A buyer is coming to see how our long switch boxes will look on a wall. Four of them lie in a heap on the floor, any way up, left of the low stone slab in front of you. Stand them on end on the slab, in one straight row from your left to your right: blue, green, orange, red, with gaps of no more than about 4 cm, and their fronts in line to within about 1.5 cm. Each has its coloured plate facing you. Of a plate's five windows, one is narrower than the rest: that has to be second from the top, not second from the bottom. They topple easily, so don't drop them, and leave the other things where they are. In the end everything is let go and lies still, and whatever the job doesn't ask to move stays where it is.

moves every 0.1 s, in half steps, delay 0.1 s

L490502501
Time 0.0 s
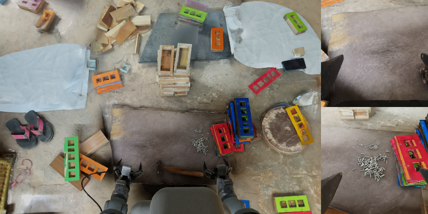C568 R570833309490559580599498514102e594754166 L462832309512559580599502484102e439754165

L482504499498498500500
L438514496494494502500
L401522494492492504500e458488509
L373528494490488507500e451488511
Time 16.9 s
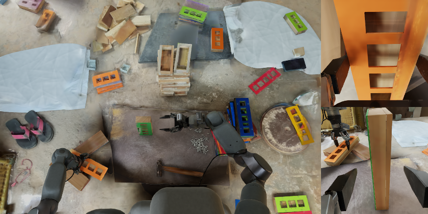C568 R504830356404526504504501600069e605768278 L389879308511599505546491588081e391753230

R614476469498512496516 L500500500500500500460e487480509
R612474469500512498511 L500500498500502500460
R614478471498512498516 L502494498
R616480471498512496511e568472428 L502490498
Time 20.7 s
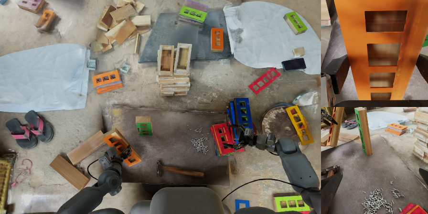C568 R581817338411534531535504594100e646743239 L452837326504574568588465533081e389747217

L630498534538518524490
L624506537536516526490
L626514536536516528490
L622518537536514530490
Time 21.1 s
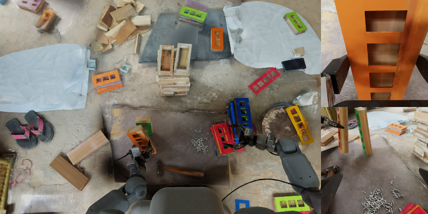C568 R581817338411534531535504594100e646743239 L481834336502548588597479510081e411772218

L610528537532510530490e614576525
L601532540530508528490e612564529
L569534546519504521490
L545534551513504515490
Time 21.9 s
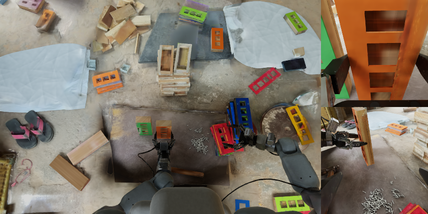C568 R581817338411534531535504594100e646743239 L504843355500527596600500500081e437788231

L500506530
L501502518
L504500508
L504496504
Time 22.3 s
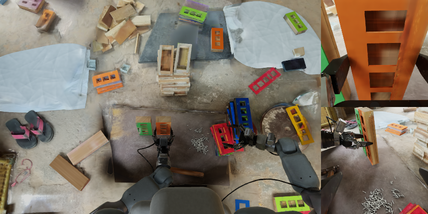C568 R581817338411534531535504594100e646743239 L504845359500527596600500500081e439788234

L502496504
L502496504
L502496504
L502496502
hold
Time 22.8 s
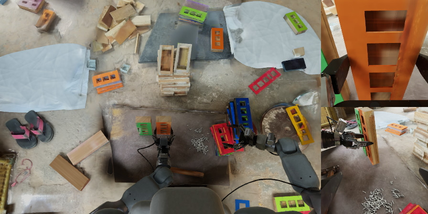C568 R581817338411534531535504594100e646743239 L504845359500526596600500500081e439788234

hold
L500504502
L498508502
L494512502498498502490
L492514502
L494512504
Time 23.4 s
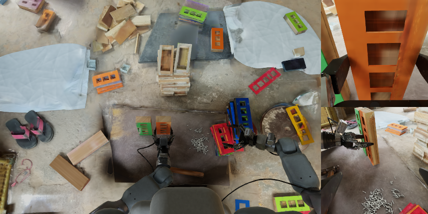C568 R581817338411534531535504594100e646743239 L504846360500527596600500500081e440789235

L496512502
L500510500e495498514
L500510500e493498516
L498510500
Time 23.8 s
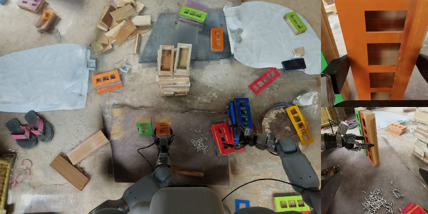C568 R581817338411534531535504594100e646743239 L504848360499527596600500501081e440789237

L496512498
L498512498
L500500500500500500490
L500500500
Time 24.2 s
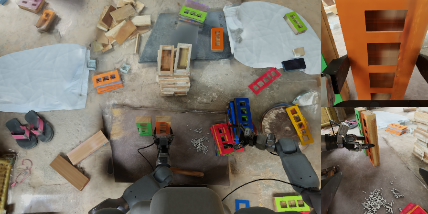C568 R581817338411534531535504594100e646743239 L503848361499526597600500501081e440788238

hold
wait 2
L500502498500500500517
L500502498500500500517
L500502500500500500514
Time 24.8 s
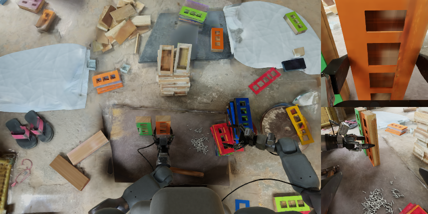C568 R581817338411534531535504594100e646743239 L503848361499526597600499501092e440788238

L500502498500500500505
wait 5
L500502494
L500500492
L500492462
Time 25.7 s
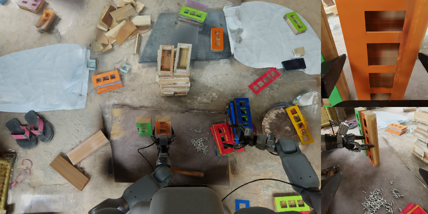C568 R581817338411534531535504594100e646743239 L504848361499526597600500501096e439788237

L498482436
L487488417494498498500
L471488418492496494500
L440494430487492491500
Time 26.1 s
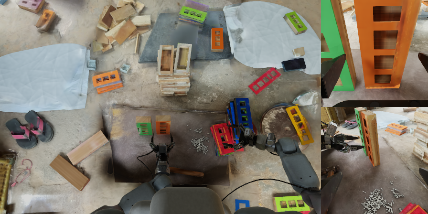C568 R581817338411534531535504594100e646743239 L500846346498528596600499502096e432786228

L418504439483486489500
L397508450483482489500
L391512452481482489500
L385514455479482489500
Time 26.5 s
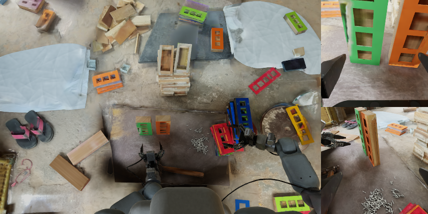C568 R581817338411534531535504594100e646743239 L480849334490542590599493514096e421779218

L387512457481482487500e449454449
L389512457481482489500e455454449
L385516453481480491500
L387512457481480491500
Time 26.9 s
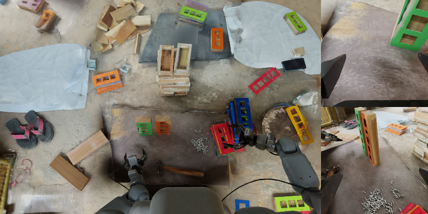C568 R581817338411534531535504594100e646743239 L459853325483554582595489527096e411771211

L387514457481478491500
L387512459483478491505
L387514457483478491500e464448472
L385514457484478493500e468450474
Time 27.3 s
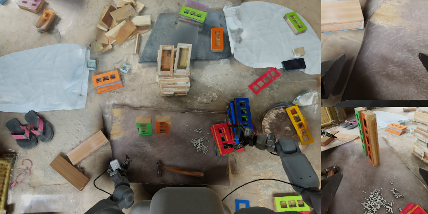C568 R581817338411534531535504594100e646743239 L433858314474568569588487546100e400759206

L385514455484478493500
L383514457484478495500
L383514457484478495500
L381518455484478497500
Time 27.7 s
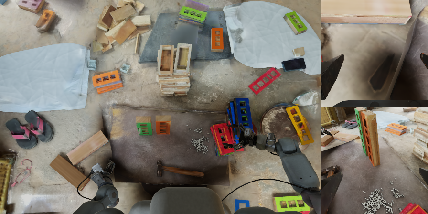C568 R581817338411534531535504594100e646743239 L410862304468578554578489562100e394749203

L379518455484476497500e487470487
L383518455484476497500e493478486
L381516455484476499500
L398514462486480501500
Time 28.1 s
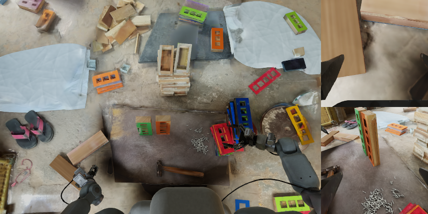C568 R581817338411534531535504594100e646743239 L387866295462584538566496575100e391743202

L412510471490482501500
L447506481494488498500
L469502492
L492502496
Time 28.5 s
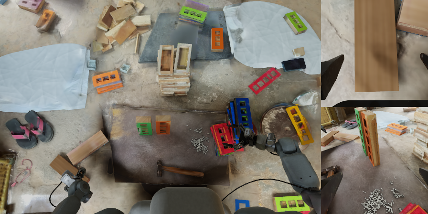C568 R581817338411534531535504594100e646743239 L375868291459586531560499580100e390741203

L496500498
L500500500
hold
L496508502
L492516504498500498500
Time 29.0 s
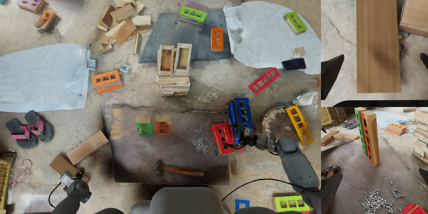C568 R581817338411534531535504594100e646743239 L374869290459586530559499580100e390742203

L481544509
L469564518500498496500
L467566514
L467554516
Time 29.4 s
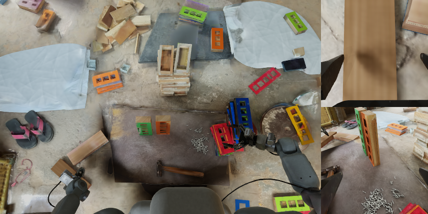C568 R581817338411534531535504594100e646743239 L370879293462587529559499581100e392748205

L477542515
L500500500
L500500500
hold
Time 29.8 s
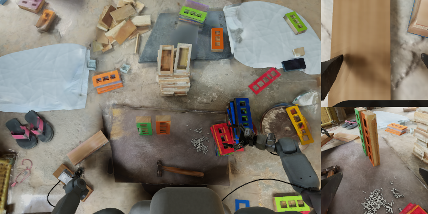C568 R581817338411534531535504594100e646743239 L369881293461587529559499581102e394751207

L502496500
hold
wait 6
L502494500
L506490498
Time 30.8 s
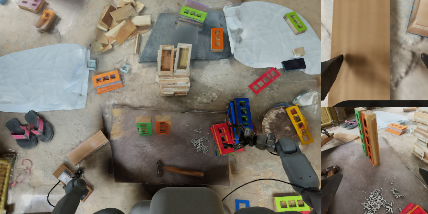C568 R581817338411534531535504594100e646743239 L369881293461587529559499581102e393750206

L513476487
L521464477
L528464460500504500500
L533470448
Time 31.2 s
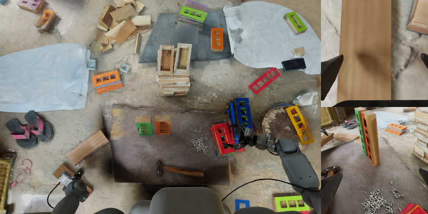C568 R581817338411534531535504594100e646743239 L372874289461587530559499581102e391744203

L532478440500506498500
L531480446500506498500
L520486463
L513492481
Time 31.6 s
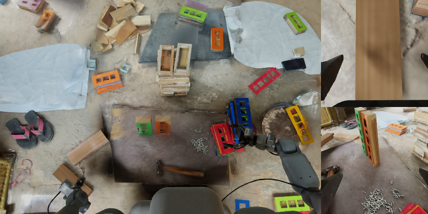C568 R581817338411534531535504594100e646743239 L376871278462587530561499579102e389736198

L504496496e505498490
Le506502492
hold
hold
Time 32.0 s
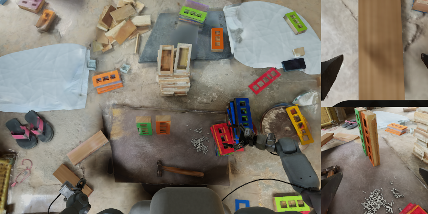C568 R581817338411534531535504594100e646743239 L377870277462587531561499579102e390735197

hold
L502508502
L502514502
L494536506
L489552511
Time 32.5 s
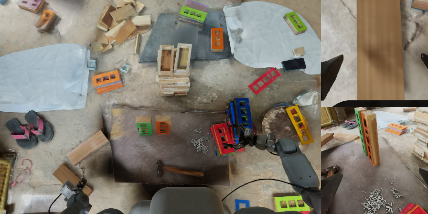C568 R581817338411534531535504594100e646743239 L378873278463587531562499579102e391738197

L485546509
L483532509
L485526509
L486524507
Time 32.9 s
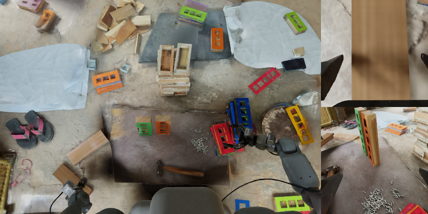C568 R581817338411534531535504594100e646743239 L376880279462587531562499579102e393744198

L488522507
L487522509
L490520507
L490516505
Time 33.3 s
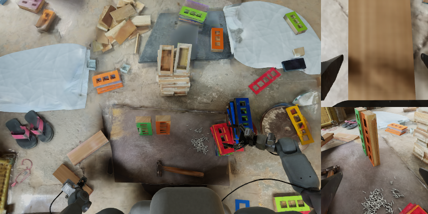C568 R581817338411534531535504594100e646743239 L373885281462587531562499579102e395748200

L494508502500500500460
L496502502502500500460
L498502502500500500460
L498502500500500500460
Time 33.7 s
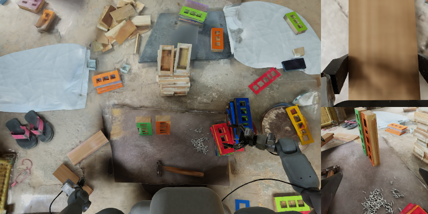C568 R581817338411534531535504594100e646743239 L373886281463587531562498579081e395749200

L498502500500500500460
L498502500500500500460
L498498500
L500496500
L502476500
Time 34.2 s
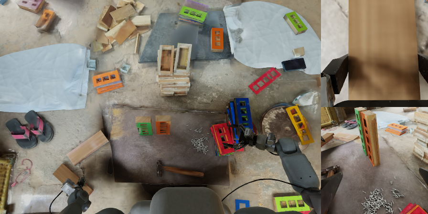C568 R581817338411534531535504594100e646743239 L373886281463587531562498579081e395749200

L504458502
L506436508e485460483
L511426509e483452481
L510444507
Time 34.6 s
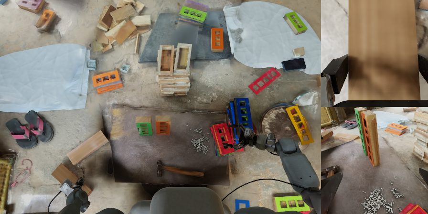C568 R581817338411534531535504594100e646743239 L374875280463588530561499579081e393742198

L506462508
L504484502
L498492504
L496496504
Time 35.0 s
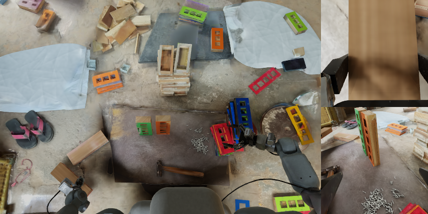C568 R581817338411534531535504594100e646743239 L376871281463588531562498579081e391738197

L496496504
L496496504
L496496504
L498498504
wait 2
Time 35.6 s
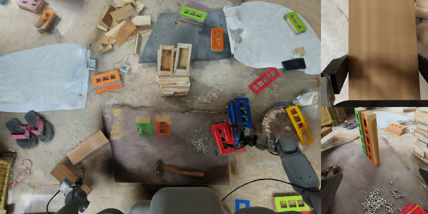C568 R581817338411534531535504594100e646743239 L375870281463587531562499579081e391737197

hold
R490502499 L506496506502500498490
R482502497500500502500 L514494507504500494490
R439506488504498508500 L550476525507502482490
R403512482507498512500 L578462537510506469490
R372514472507494516500 L599450552516508463490
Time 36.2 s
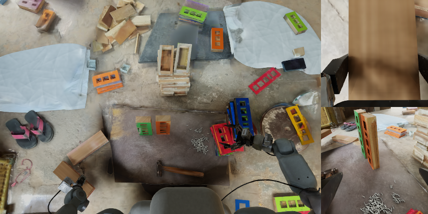C568 R571818338410530533535503594100e644746239 L385867286475590535562487578081e390735196

R368512474507494518500 L601448550514506461490
R368512476507496518500 L605448550514506459490
R372512476507496516500 L603444554514506461490e509500481
R393508478507498514500e453562487 L603446550512506461490e511510485
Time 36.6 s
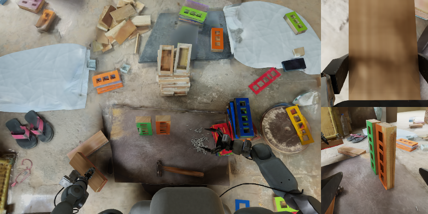C568 R549820334407519532532501595100e639755238 L404857295499590544558465573081e389731194

R409506483505498512500e453556487 L605446552512506459490
R447502493502500508500 L604444556511506457490
R474498500 L604444558509506457490
R492500498 L602446556510506459490
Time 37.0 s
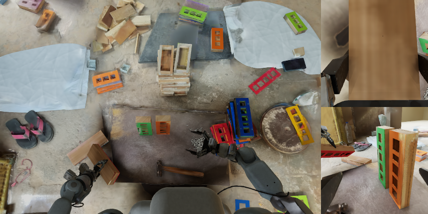C568 R534821332406512531531500595100e632764237 L429845306531581549545442568081e390734195

R494500496 L599448554508508461490e503534524
R496500498 L585458543506506466490
R496500498e490510493 L568464538504504472490
R496500498e490512493 L539480522503502484490e490504527
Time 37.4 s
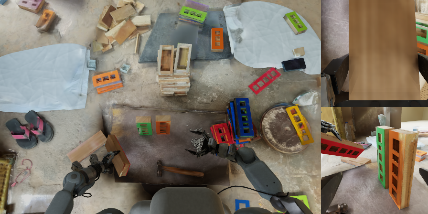C568 R534821331406512531531500595100e631764236 L445837314550570551533430563081e390738198

L517490511502502492490e485490523
L506498502
hold
hold
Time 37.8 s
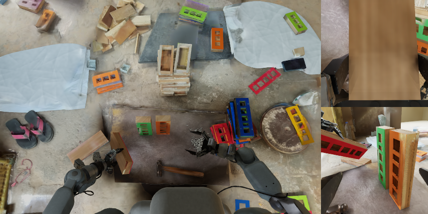C568 R533821331406512531531500595100e630765236 L449835316555567550530428563081e389739202

hold
hold
hold
hold
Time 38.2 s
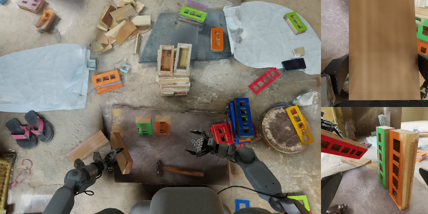C568 R533821331406512531531500595100e630765235 L449835316555567550530428563081e389738201

hold
R500498500498500502500 L506496494502502498490
R498496498494500502500 L511490489506504498490
R496486494475502510500 L542472463515516489490
R493474486459504517500 L575450441523528481490e487460491
R493470478451502519500 L590444432529532476490e484464501
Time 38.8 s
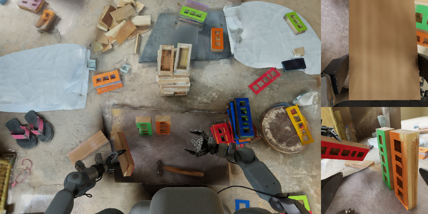C568 R532819330405511531532519593100e631765235 L457828311565556551530419550081e389737200

R490466475445502521500 L596446434533536476490
R491464479445502521500 L601452448534534474490
R491464477445502519500 L596454470536530472490e508542526
R491464479443502519500 L598456494540526470490e511562545
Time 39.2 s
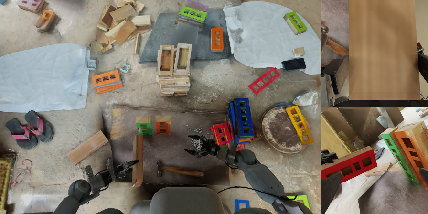C568 R530812326405508529528560575100e634762232 L478816300586528543521404519081e391741201

R489464479443500521500e505494480 L596464504542526471490
R489466479445500519500e503496480 L598470524542522469490
R491466483447502519500 L595474542542520469490
R493470482459500515500 L581482549536514474490e554592591
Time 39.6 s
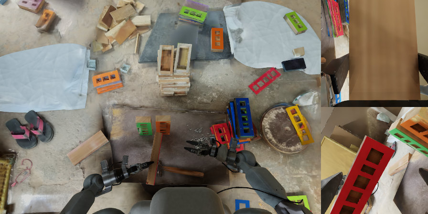C568 R528806322404506527519586548100e635760229 L496809302595500532503401490081e397756210

R495478486467500510500 L567488550531510476490e548572593
R498486492480500507500 L542500528517508487490
R500494496494500502500e519476519 L521504517506504494490
Re519476521 L504504506
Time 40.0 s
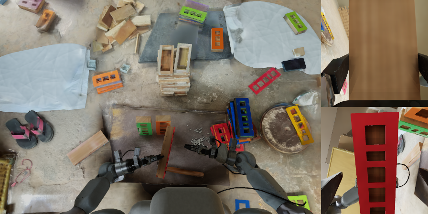C568 R527802320404505526512595529100e636759228 L507807309595481524488405472081e405769224

Le496498508
Le494496504
hold
hold
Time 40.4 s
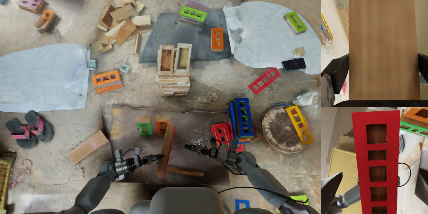C568 R527802320404505526513595529100e638756230 L508807310595480523487405472081e406770226

hold
hold
hold
hold
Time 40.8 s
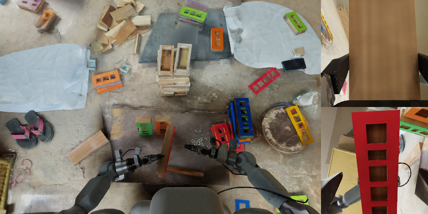C568 R527802320404505526513595529100e638757230 L508807310595480523487405472081e406770226

R492500502
R482500505500498502500
R455498511500498506500
R435502518498498506500e474532536
R441502514e482520537
